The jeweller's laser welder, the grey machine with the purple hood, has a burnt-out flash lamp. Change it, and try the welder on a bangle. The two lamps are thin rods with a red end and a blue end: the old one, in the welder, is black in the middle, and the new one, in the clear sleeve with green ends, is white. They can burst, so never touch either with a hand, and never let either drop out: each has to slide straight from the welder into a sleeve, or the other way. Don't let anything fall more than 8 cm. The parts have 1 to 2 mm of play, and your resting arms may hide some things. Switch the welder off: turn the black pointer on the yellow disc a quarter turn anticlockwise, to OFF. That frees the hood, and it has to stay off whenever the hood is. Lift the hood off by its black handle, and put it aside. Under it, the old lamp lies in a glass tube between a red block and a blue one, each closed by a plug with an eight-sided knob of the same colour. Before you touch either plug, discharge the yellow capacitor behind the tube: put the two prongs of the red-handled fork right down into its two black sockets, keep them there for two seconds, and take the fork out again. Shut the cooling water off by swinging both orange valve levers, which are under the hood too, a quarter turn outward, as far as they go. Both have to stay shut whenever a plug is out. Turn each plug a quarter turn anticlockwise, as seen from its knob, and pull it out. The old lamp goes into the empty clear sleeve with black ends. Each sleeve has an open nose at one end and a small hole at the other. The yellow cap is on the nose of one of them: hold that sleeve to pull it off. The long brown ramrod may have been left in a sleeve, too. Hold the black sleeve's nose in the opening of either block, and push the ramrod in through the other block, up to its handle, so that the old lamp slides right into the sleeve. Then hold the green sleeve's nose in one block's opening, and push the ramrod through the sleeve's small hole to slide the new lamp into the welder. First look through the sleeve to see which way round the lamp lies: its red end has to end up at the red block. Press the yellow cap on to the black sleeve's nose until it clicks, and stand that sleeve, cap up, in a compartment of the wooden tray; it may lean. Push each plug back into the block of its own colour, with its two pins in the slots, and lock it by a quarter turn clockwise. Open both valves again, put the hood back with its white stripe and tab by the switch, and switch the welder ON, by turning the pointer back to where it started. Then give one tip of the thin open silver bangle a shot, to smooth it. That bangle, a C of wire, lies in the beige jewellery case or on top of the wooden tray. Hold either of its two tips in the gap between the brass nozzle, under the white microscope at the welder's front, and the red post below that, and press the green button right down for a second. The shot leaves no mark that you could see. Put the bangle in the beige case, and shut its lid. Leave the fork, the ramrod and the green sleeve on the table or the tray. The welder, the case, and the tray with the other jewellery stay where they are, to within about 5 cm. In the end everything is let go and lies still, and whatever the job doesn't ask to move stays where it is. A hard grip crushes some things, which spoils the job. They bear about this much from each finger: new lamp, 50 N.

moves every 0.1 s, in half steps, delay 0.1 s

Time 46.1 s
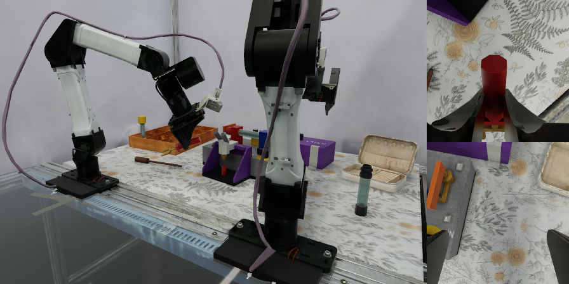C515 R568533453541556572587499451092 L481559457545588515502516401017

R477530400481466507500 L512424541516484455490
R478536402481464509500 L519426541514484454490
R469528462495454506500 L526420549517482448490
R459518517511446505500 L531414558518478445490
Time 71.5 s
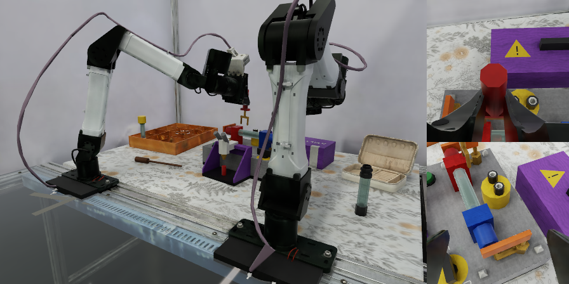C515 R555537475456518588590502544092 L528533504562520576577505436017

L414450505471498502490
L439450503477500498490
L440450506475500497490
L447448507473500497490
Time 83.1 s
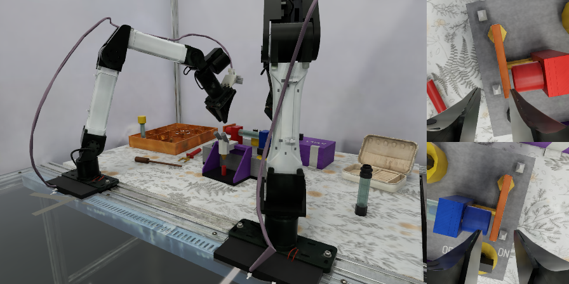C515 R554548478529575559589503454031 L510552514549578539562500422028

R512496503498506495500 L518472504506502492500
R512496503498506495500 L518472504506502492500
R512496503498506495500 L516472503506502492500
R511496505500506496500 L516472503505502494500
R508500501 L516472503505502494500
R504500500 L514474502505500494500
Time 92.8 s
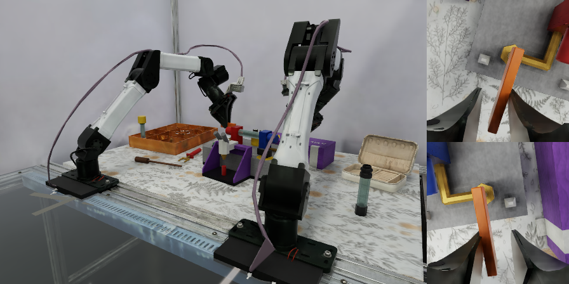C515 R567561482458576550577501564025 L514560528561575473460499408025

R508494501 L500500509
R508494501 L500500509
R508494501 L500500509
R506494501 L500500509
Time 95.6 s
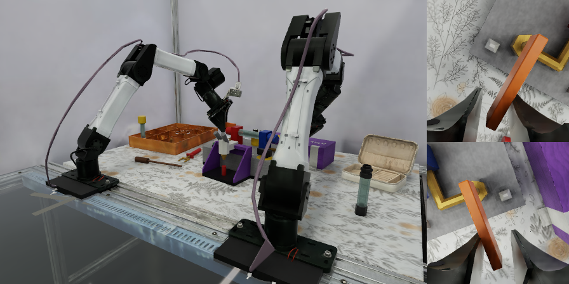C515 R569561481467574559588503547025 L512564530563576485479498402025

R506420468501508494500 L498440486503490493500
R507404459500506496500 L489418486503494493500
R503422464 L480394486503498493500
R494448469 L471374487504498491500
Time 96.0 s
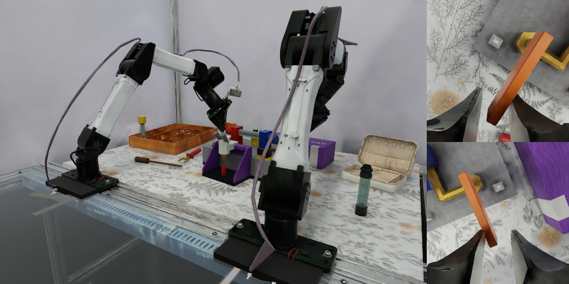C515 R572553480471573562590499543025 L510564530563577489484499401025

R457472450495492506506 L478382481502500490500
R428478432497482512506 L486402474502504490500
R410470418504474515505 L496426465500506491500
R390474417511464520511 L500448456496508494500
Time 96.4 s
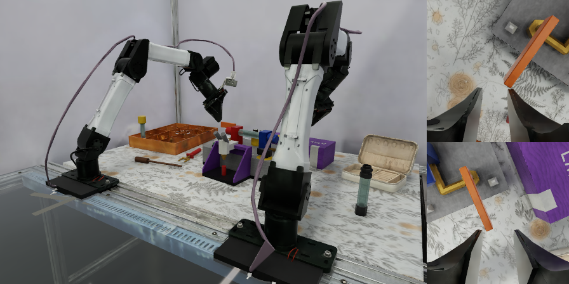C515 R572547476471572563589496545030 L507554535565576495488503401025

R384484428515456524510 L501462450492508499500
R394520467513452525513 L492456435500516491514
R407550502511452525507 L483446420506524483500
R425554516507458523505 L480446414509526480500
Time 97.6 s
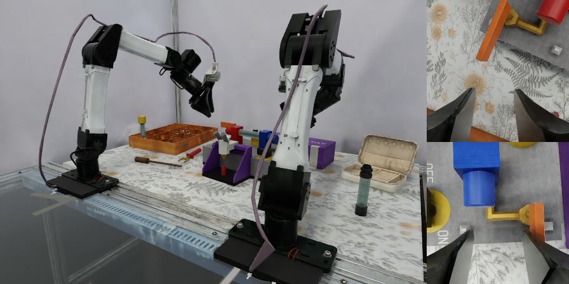C515 R557558477442559556569498572046 L498547524578563499473533409039

R468492494499494506500 L521490406526552466508
R468492494499494508500 L530506408526554468509
R468492494499494508500 L537514414527554469505
R468492494499494508500 L546518422526552468507
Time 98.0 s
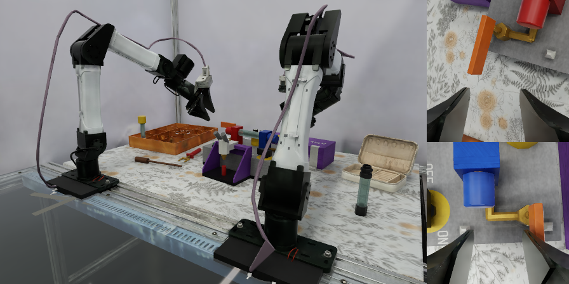C515 R557558477442559556569498573046 L499549520585553496465551422048

R468492494499494508500 L548520427524548471505
R468494494499494506500 L548518434518544475500
R468494494499494506500 L541526438510538483500
R473496492498496505500 L532536440501532492500
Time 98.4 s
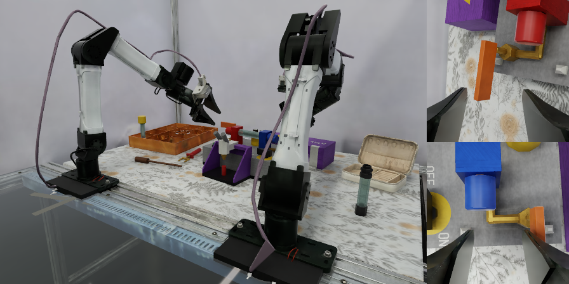C515 R556558477441559556568498573046 L504551518590543492462568437052

R480496491498496505500 L522540437497528497500
R483496490496498505500 L518536436494526499500
R483496490496498505500 L514538434490526502500
R483496490496498505500 L512540435489524504500
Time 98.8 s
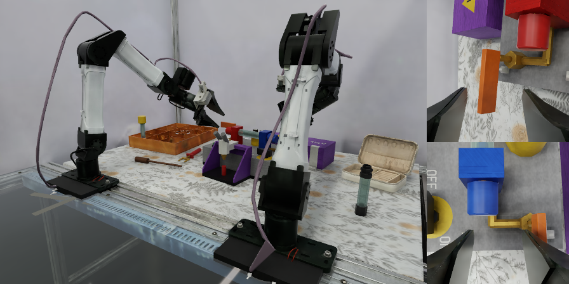C515 R555558477441558556567498574046 L507553519591540491462574444052

R483496488496498505500 L510542434489524506500
R483496488496498505500 L508540433487524505500
R483496488496498505500 L506536433487522505500
R485496489496498505500 L505534432484520506500
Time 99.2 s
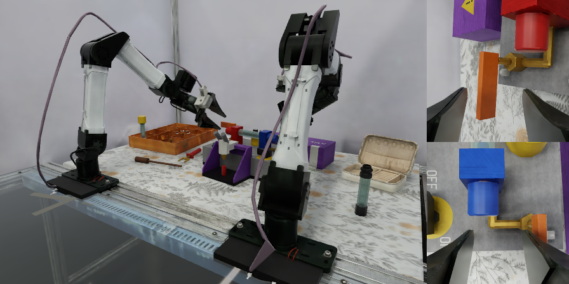C515 R555558477441558556567498574046 L509555519591539490462576448052

R485496489496498505500 L503530431481520507500
R485496489496498505500 L503528431481520507500
R489496491 L502530433481520507500
R489496491 L502530433481520507500
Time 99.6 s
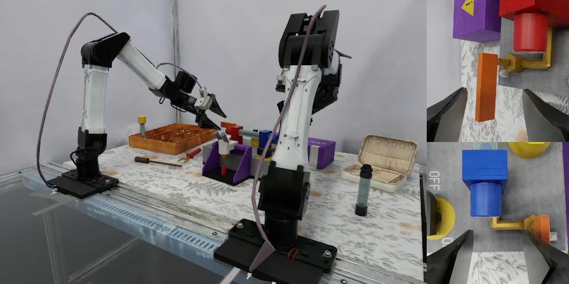C515 R554558477440558555567499574046 L509555519592539490462577448052

R491496491 L502530433481520507500
R491496491 L502530433481518509500
R491496491 L500530432481518509500
R491496491 L499528438481516509500
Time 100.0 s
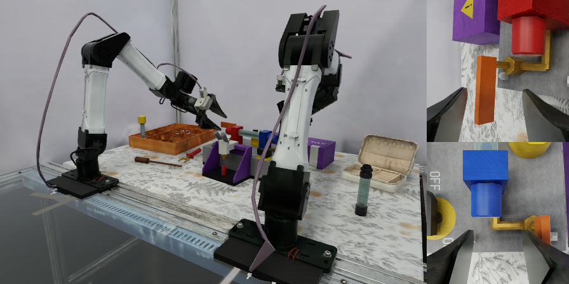C515 R554557477440558555567499574046 L509556518592539488461577449052

R490496493 L494526449483514508500
R490496493 L495526454483512508500
R492496494 L495526454483512508500
R494496495 L495524454483512508500
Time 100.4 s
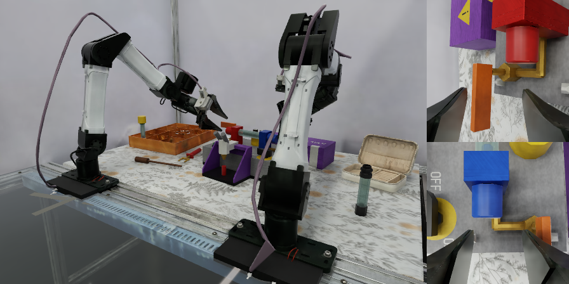C515 R554557477440558555567499574046 L510556516591539487460576449052

R494496493 L494524455483512508500
R494496493 L495524454483512508500
R494496495 L494524455483512508500
R495496496 L494524455483512508500
R495496496 L494524455483512508500
R494496493 L494524455483512508500
R495496496 L494524455483512508500
R495496496 L494524460485510509500
R495496496 L496516470489508506500
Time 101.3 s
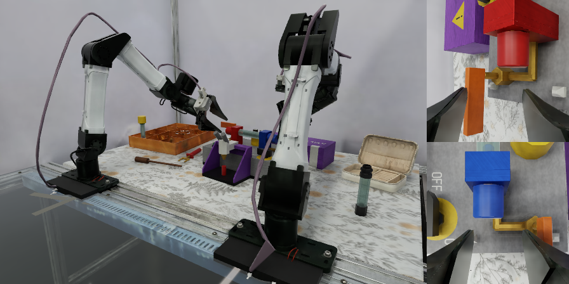C515 R554557477440558555567499574046 L509558514590539483458574448052

R495496496 L499508482494504504500
R495496496 L499504493
R495496496 L498504495
R497496497 L500502496
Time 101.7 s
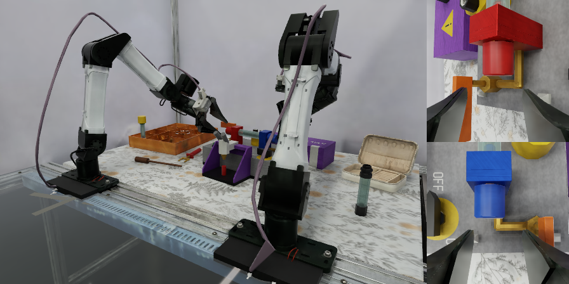C515 R554558477439558554567500575046 L509559511589540480456572447052

R496496498 L500502496
R498496499 L500502496
R498496499 L500500496
R498496499 L500502496
R498496499 L500502496
R500496500 L500502496
R498496499 L500502496
L500502496
R498496499
hold
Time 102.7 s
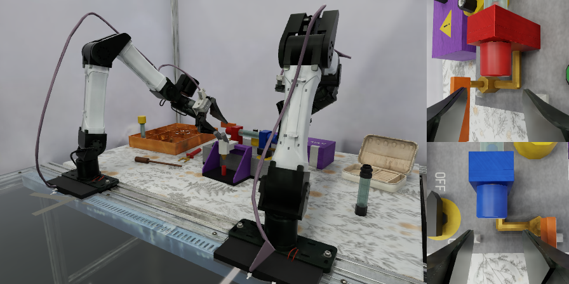C515 R553558476439558554567501575046 L509559511589540479455572447052

hold
hold
R491502505 L510502498
R484510510 L520506496
R479518512 L527510494
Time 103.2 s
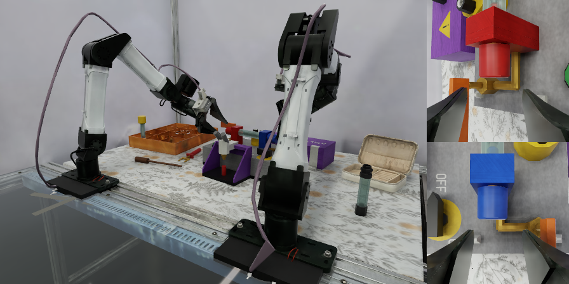C515 R553557477439558554566500575046 L509559510589541479455571446052

R481524513 L529508498
R486526511 L530498507503496497500
R496520509 L524488515506494496500
R498520510 L525490513506494496500
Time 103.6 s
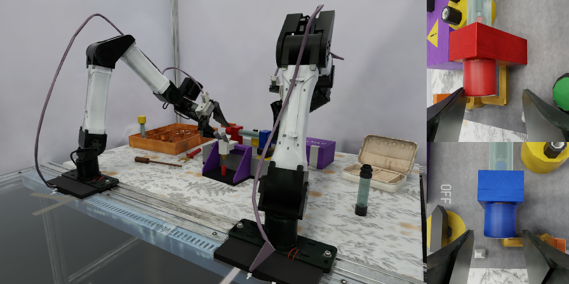C515 R549558478437557553565500576046 L512563507588541476453569445053

R498520510 L527490514506496496500
R493524510 L532492512506496496500
R493526510497504501500 L532492512506496496500
R499522508 L525488513506496496500
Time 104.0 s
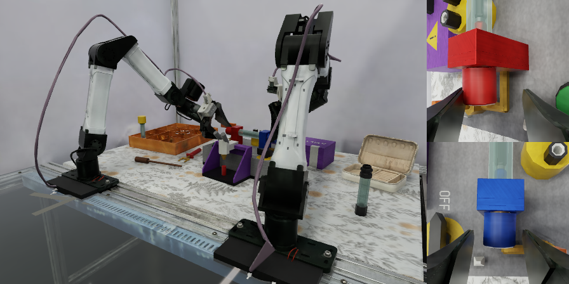C515 R547559479437557553565500576046 L514564507588542476453569446053

R504520506 L519486515506496496500
R505520502 L515484516504496495500
R505520502 L515484516504496495500
R504520500 L515484516504496495500
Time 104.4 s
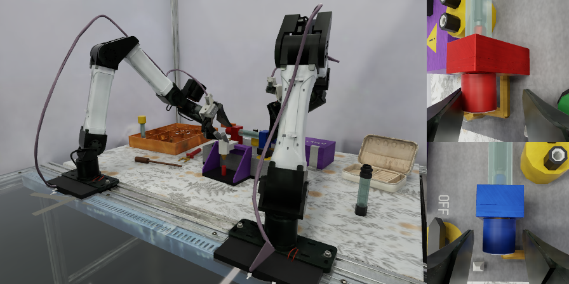C515 R546559480437556554565499576046 L515564507588542476453569446053

R504520500496504500500 L515484516506496496500
R504520500 L515484516506496496500
R504520500 L513484515506496496500
R504520500 L510482516506496496500
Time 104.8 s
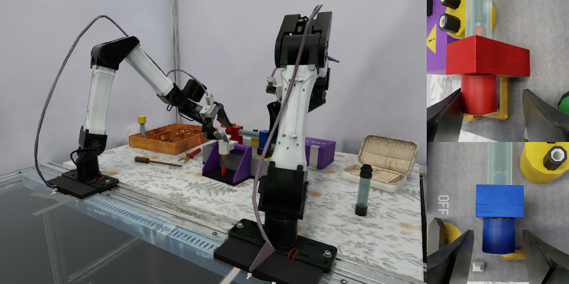C515 R547559480437556554565499576046 L515564507588542476452569445053

R504522500 L510482516506496496500
R504520500 L510482516506496496500
R506516501 L510482516506496496500
R506514501 L510482516506496496500
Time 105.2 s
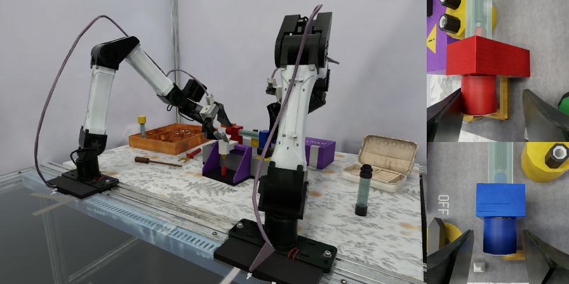C515 R546560480437556554565500576046 L515564507588542476453569445053

R506514501 L509486515506496496500
R506514501 L505492509
R506514501 L502498505
R506514501 L501498503
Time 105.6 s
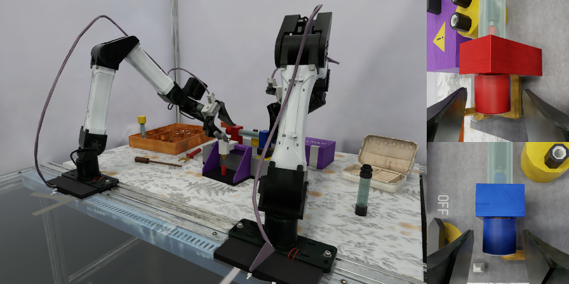C515 R546560480437556554565500576046 L516562508589541479454571446053

R506514501
R504514500
R504514500
R504514500
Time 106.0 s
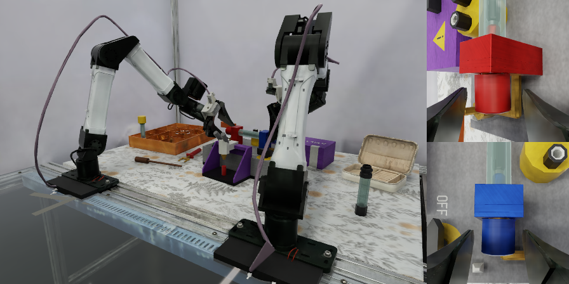C515 R547560480438556554566500575046 L516562508589541479454571446053

R504512500
R504512500
R504512500
R504512500
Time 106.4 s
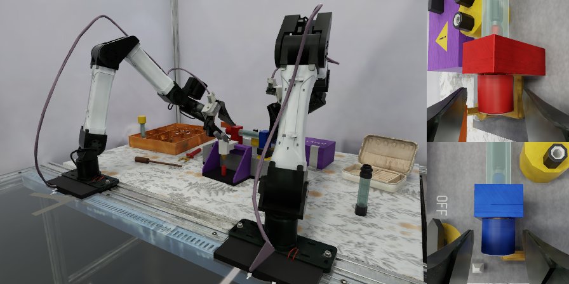C515 R547560480438556554566500575046 L517562509589541479455572447053

R505512498
R505512498
R504512500
R503512499
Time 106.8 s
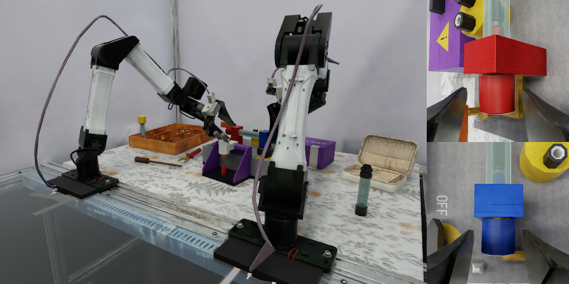C515 R547560480438556554566500575046 L517562509589540479455572447053

R503512499
R505512498
R505512498
R503512497
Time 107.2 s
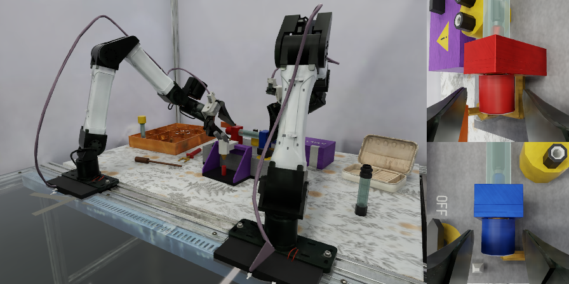C515 R547560480438556554566500575046 L517562509589540479455572447053

R503512499
R503512499
R505512498
R504512500
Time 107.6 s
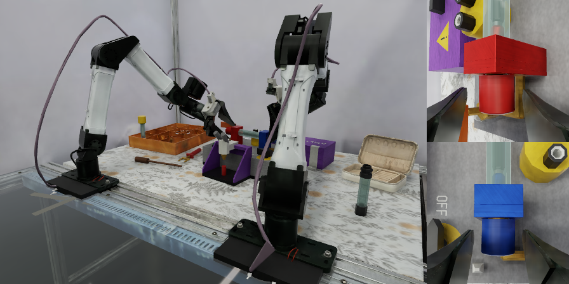C515 R547560480438556554566500575046 L517562509589540479455572447053

R505512498
R503512499
R503512499
R503512499
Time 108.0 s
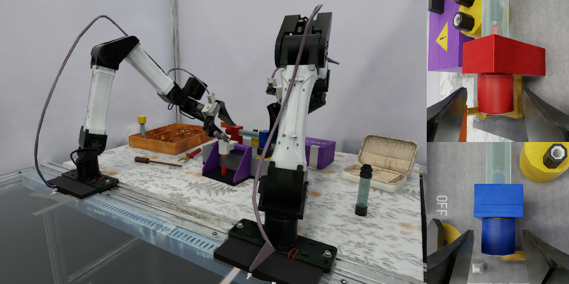C515 R547560480438556554566500575046 L517562509589541479455572447053

R503512497
R505512498
R503512497
R504510500
R503510499
R504512500
R504510500496500498460 L500500500500500500460
R504510500496500498460 L500500500498500499460
R504510500496500498465 L500500500500500500460
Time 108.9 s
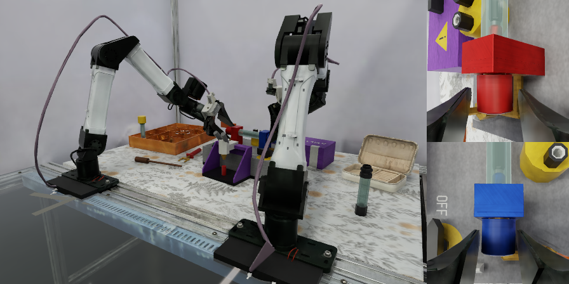C515 R547560481438556555566500575032 L516562509589541479455571447036

R502510496496500500473 L500500500500500500473
R502510496496500500473 L500500500500500500473
R502510496496500500473 L500500500500500500473
R502510496506500492490 L500500500490500508490
R502510496516500483490 L500500500482500516490
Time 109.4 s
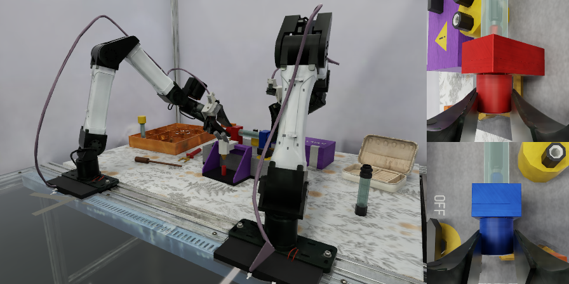C515 R547560481438556555566499575028 L516562509589541479455571446028

R503510497525502474490 L500500500471500524490
R503510497530502468490 L498500499465500528490
R506508501529502465490 L498502499463502529490
R506508501530502463490 L498502495463504527490
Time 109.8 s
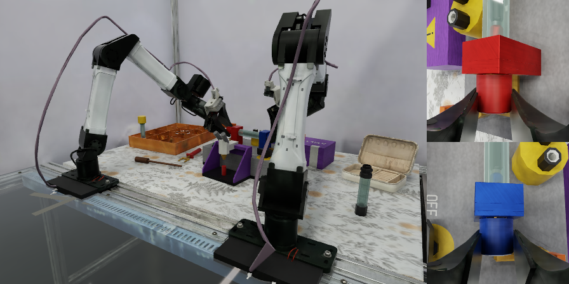C515 R547560481443553563565483574028 L516562508585547476449560439028

R506508501530502463490 L498500495463504527490
R506510501530504463490 L498500495463502527490
R506510501530504463490 L498500495462502527490
R508508501530504463490 L498500495462502527490
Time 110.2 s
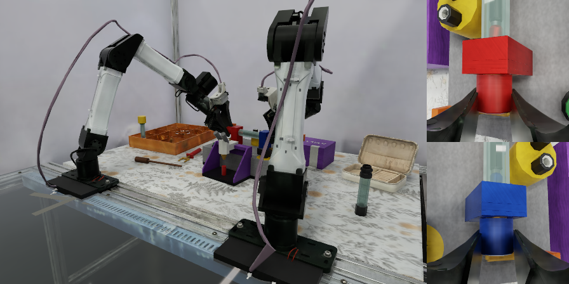C515 R547560481451550572562462569028 L516562508577555468441542431028

R508508501532504464490 L498500495462502527490
R506508501532504464490 L498500495462502527490
R508508501532504464490 L498500495472502518490
R508508501532504464490 L499500497481502509490
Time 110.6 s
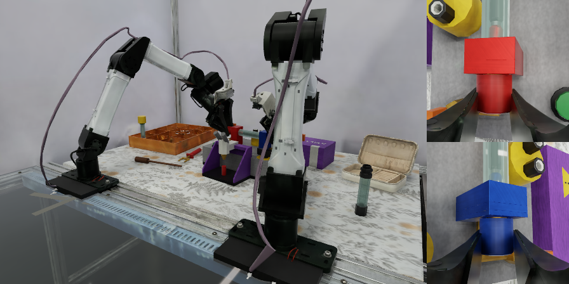C515 R547561481458543580555442560028 L516562508569559458437521425028

R508508501532504464490 L499500497490502502490
R510508502533506462490 L499498497491502500490
R510508502522506470490 L499498497491502500490
R510508502512506479490 L501498498491502500490
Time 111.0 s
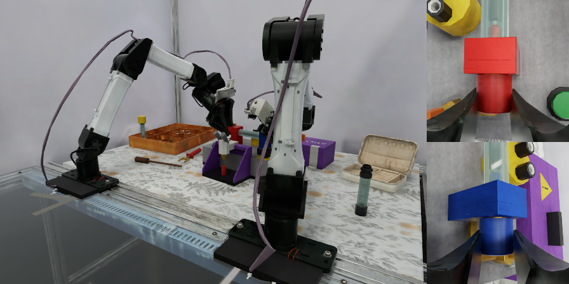C515 R547561481463534586545425549028 L516562508568559457436518425028

R510508502503506488490 L501498498493502501490
R508508501500506491490 L501498498494502499490
R508508501499506493490 L501498498494502499490
R508508501499506493490 L501498498494502499490
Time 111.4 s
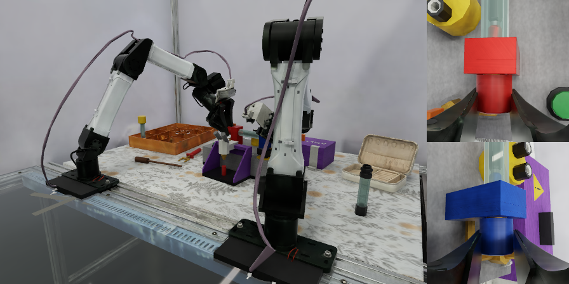C515 R547561481465533588542422546028 L516562508568559456436517425028

R508508501501504494490 L501498498494502499490
R508508501501504494490 L501498498494502499490
R508508501501504494490 L501498498494502499490
R508508501498506495490 L501498498494502499490
R508508501498506495490 L501498498494502499490
R508508501498504495490 L501498498495502498490
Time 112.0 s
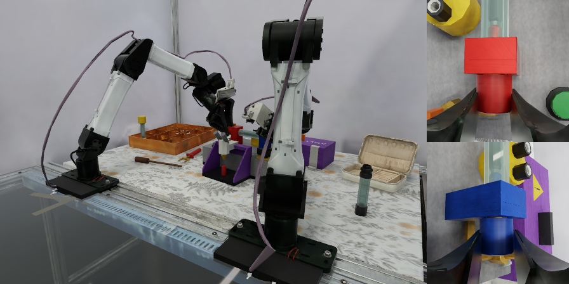C515 R547561481465533588541421546028 L516562508567559456436516425028

R506508501498504495490
R506508501498504495490
R506508501498504495490
R506508501497504497524 L501498498499500497522
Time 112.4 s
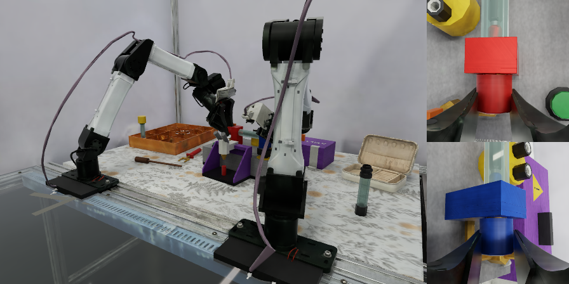C515 R547561481465533588541421546028 L516562508567559455436515424028

R506508501499504497524 L501498498499500497522
R506508501497504497523 L501498498499500497521
R504504502 L501498498498500499505
R504498502
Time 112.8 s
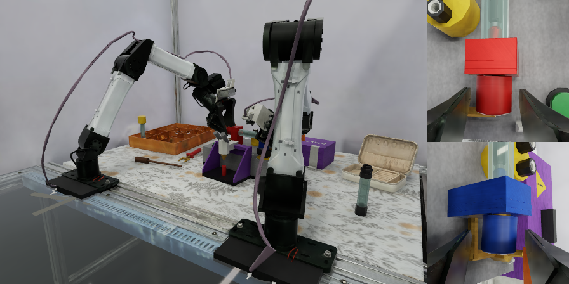C515 R547562481467534588541422546051 L516562508567558455436515425046

R503496503
R503496503
R509490484 L487484509
R515484472 L475476517
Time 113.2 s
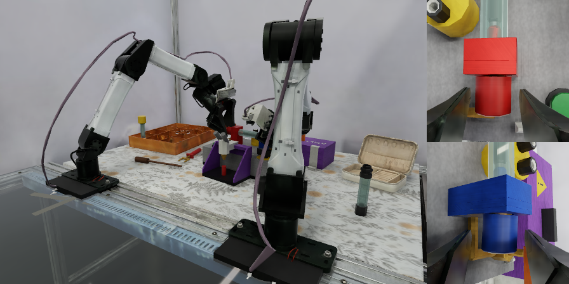C515 R548562480467534588541422546051 L516563507567558454436514425047

R516482470 L474474519
R515472472502500501500 L475472522507500494500
R512468479501498503500 L477472516510502492500
R505476485498498505500 L484474506515504487500
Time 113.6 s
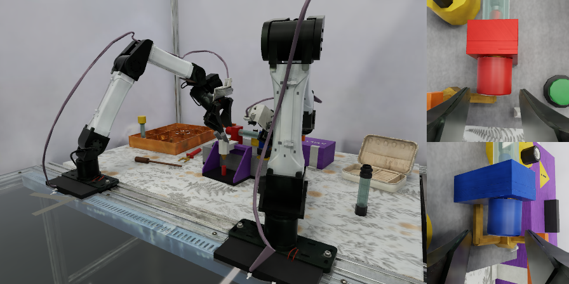C515 R549562477468536588542422547051 L513562510567558454437513423047

R503478488498496505500 L484474502518502484500
R500476496498496505500 L487472501522502481500
R503470499498496505500 L493462506526502477500
R506464505499498506500 L501456512529502474500
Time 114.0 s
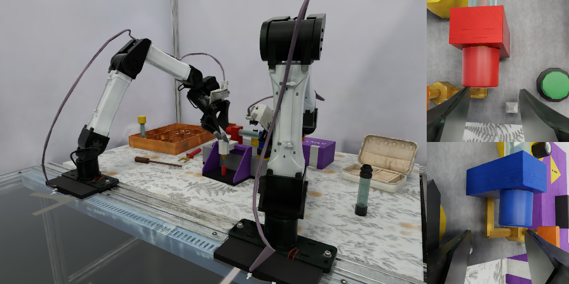C515 R549564474467540585544427552051 L510564509568558455436516424047

R508460506499498506500 L503460512529500476500
R508460506501498507500 L501466512529500476500
R506460505500498509500 L501468512530500476500
R504462506500498509500 L502468510530500476500
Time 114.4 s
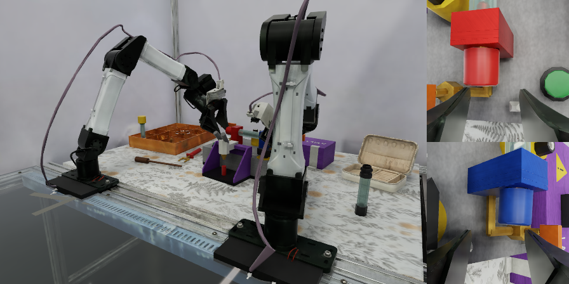C515 R550564474466543584546430554051 L510563509572555459438526426047

R504462506498498510500 L503466512530500476500
R504464506498498510500 L506466511533498475500
R504466506497498512500 L506468511535498476500
R503470503497498512500 L504470511543498469500
